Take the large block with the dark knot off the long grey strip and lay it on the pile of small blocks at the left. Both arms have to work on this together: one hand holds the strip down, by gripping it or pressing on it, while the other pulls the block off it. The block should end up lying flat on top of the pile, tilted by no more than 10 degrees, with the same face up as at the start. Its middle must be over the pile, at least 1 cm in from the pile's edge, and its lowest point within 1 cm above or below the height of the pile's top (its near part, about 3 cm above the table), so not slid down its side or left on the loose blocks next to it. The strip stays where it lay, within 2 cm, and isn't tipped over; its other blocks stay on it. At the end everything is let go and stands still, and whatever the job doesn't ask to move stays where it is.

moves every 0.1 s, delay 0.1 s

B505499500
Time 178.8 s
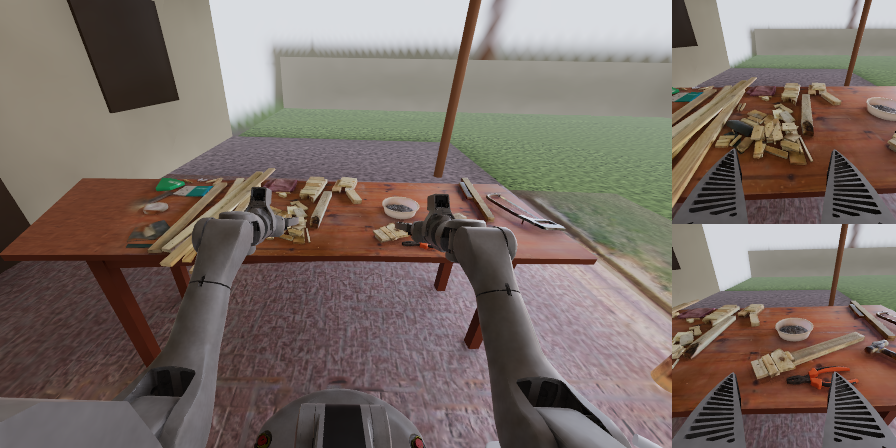C530 R566612440501544590600502498119e551591284 L454608443504543590600500495119e438591287 E500530

B510499500
B515498500
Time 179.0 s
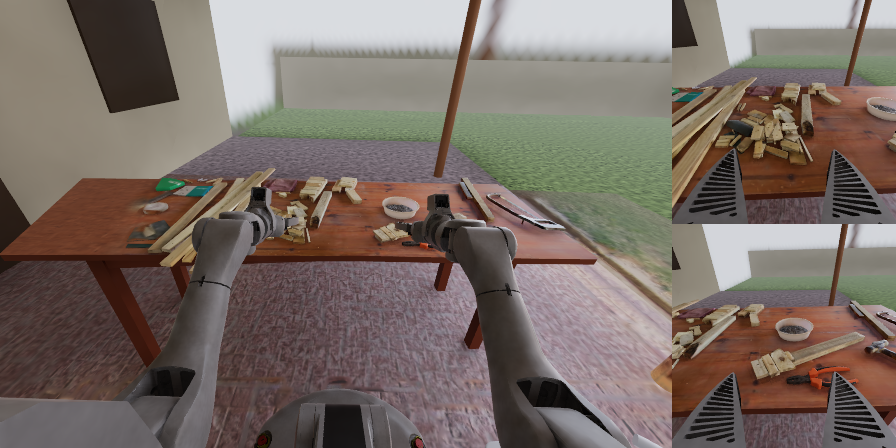C530 R566612440501544590600502498119e551591284 L454608443504543590600500495119e438591287 E500530

B519497500
B521497500
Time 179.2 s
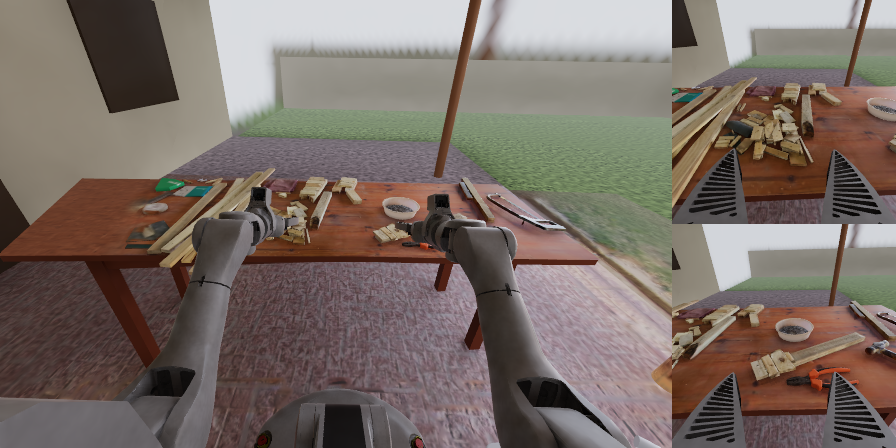C530 R566612440501544590600502498119e551591284 L454608443504543590600500495119e438591287 E500530

B522496500
B522496500
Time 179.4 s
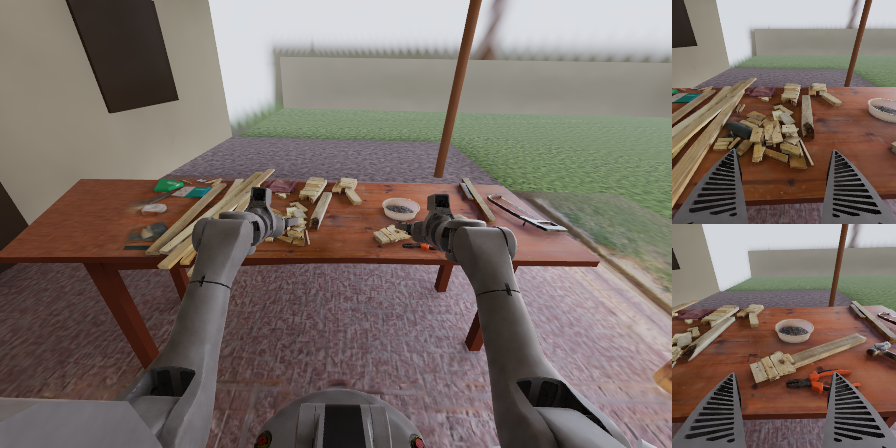C530 R566612440501544590600502498119e551591284 L454608443504543590600500495119e438591287 E500530

B522496500
B522495500
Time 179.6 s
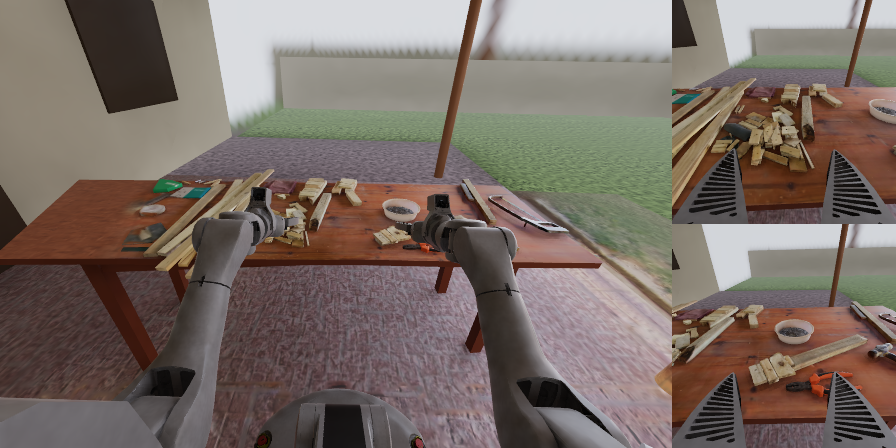C530 R566612440501544590600502498119e551591284 L454608443504543590600500495119e438591287 E500530

B522495500
B522495500
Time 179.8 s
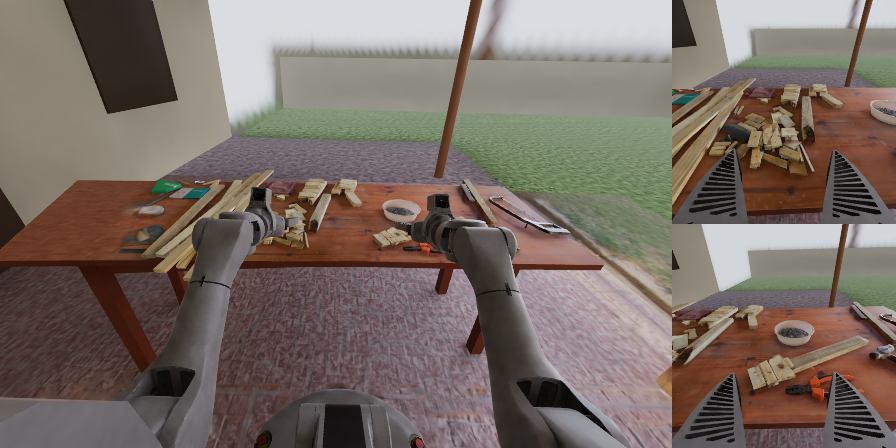C530 R566612440501544590600502498119e551591284 L454608443504543590600500495119e438591287 E500530

B522496500
B522496500
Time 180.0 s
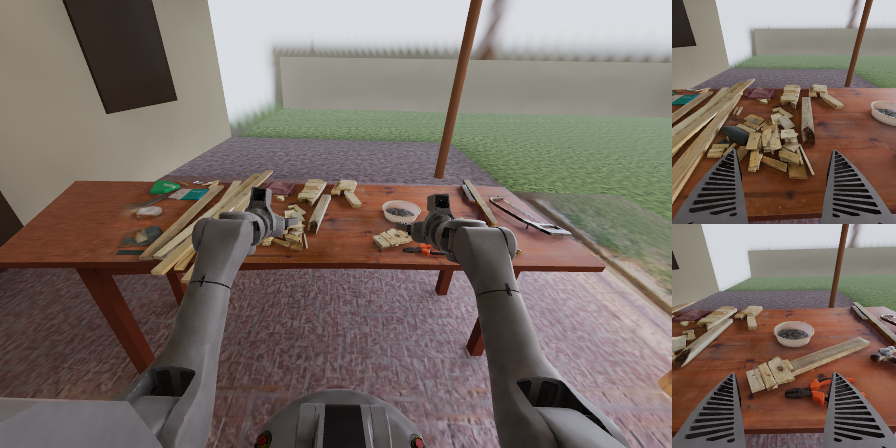C530 R566612440501544590600502498119e551591284 L454608443504543590600500495119e438591287 E500530

B522496500
B522496500
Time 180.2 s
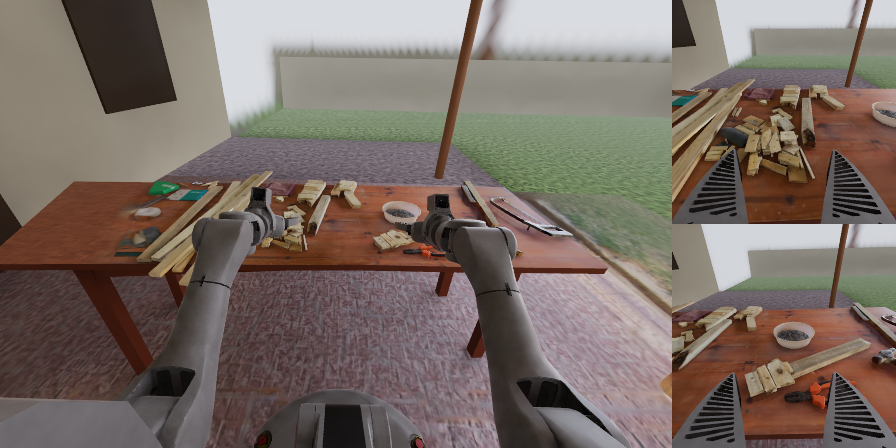C530 R566612440501544590600502498119e551591284 L454608443504543590600500495119e438591287 E500530

B522495500
B522495500
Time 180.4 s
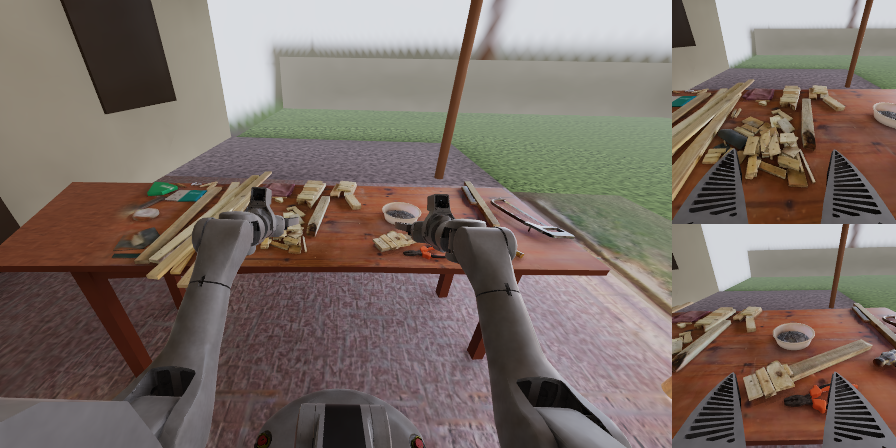C530 R566612440501544590600502498119e551591284 L454608443504543590600500495119e438591287 E500530

B522495500
B522495500
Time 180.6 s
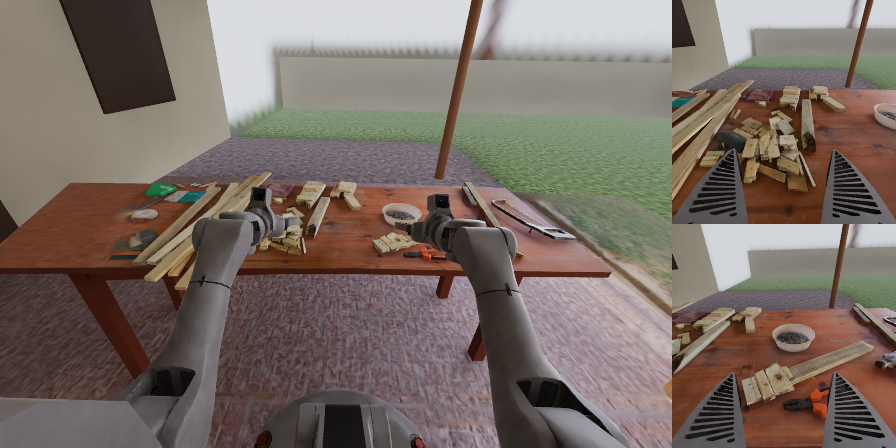C530 R566612440501544590600502498119e551591284 L454608443504543590600500495119e438591287 E500530

B522496500
B522496500
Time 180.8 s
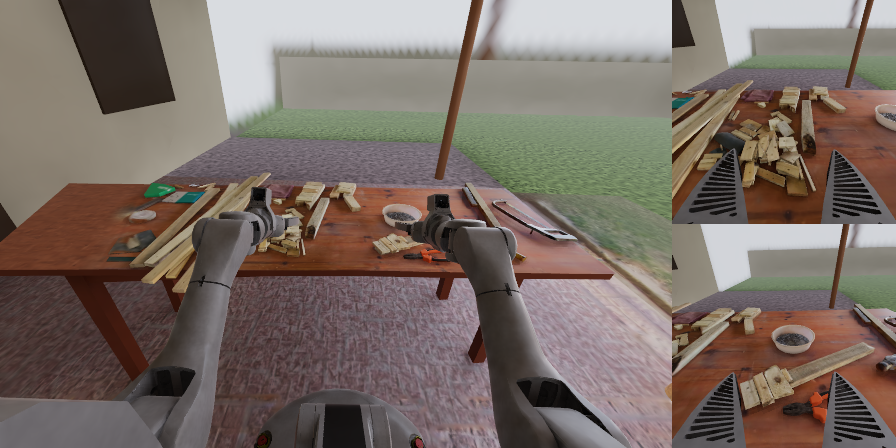C530 R566612440501544590600502498119e551591284 L454608443504543590600500495119e438591287 E500530

B522496500
B522496500
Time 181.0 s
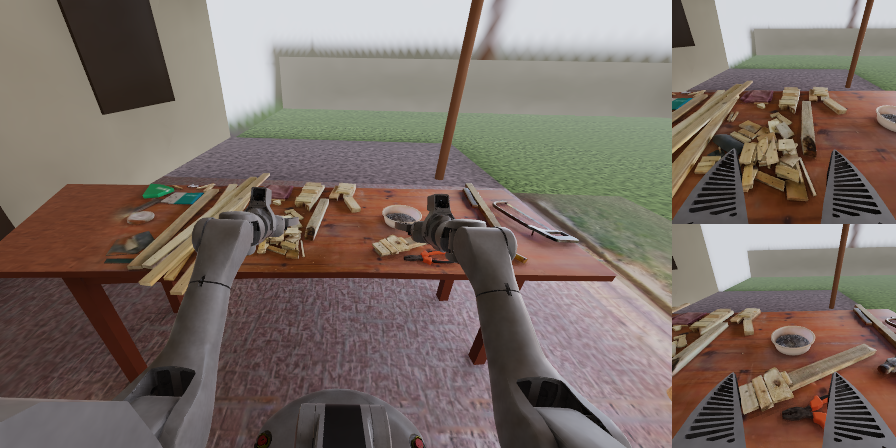C530 R566612440501544590600502498119e551591284 L454608443504543590600500495119e438591287 E500530

B522495500
B522495500
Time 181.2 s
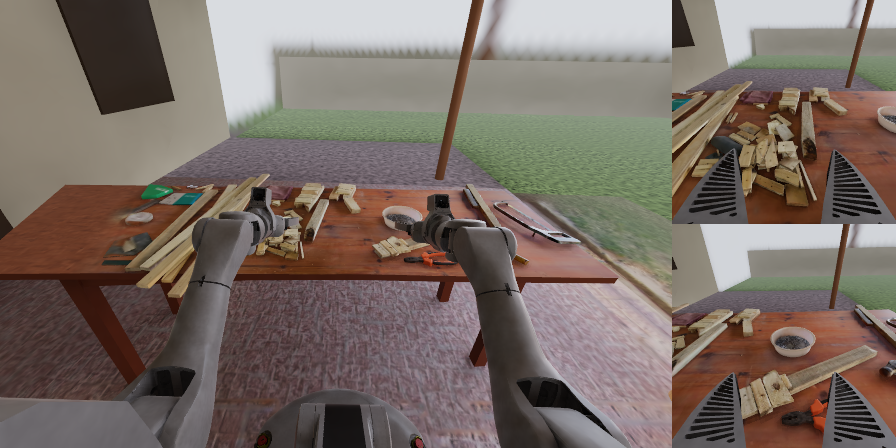C530 R566612440501544590600502498119e551591284 L454608443504543590600500495119e438591287 E500530

B522495500
B522495500
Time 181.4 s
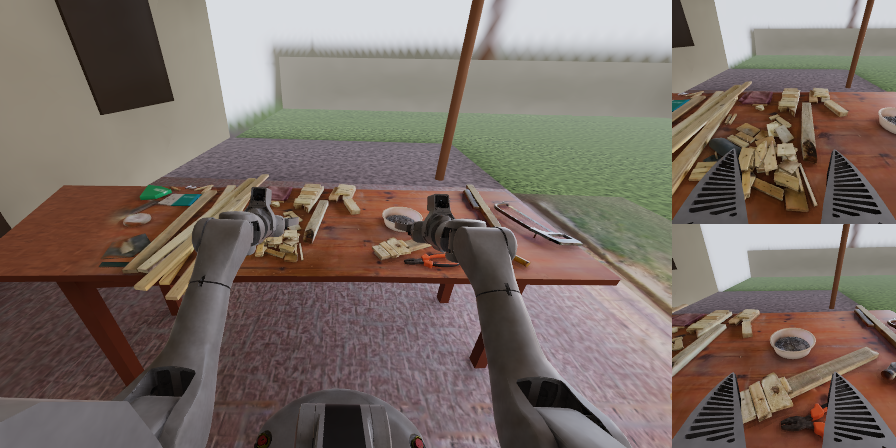C530 R566612440501544590600502498119e551591284 L454608443504543590600500495119e438591287 E500530

B522496500
B522496500
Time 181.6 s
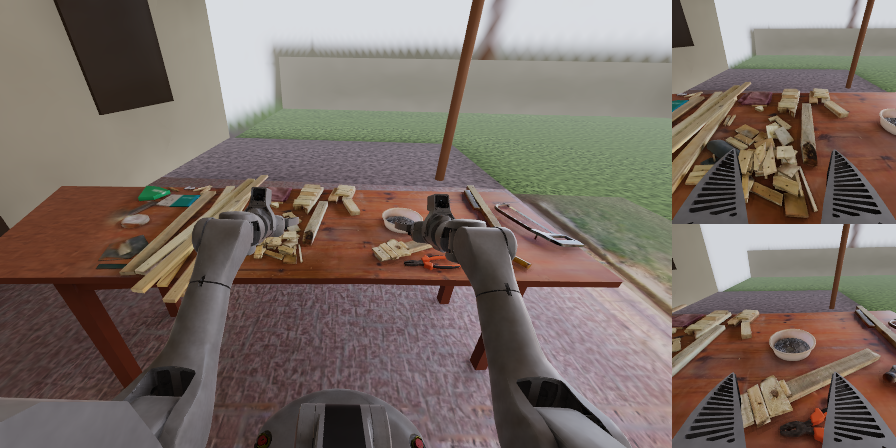C530 R566612440501544590600502498119e551591284 L454608443504543590600500495119e438591287 E500530

B522496500
B522496500
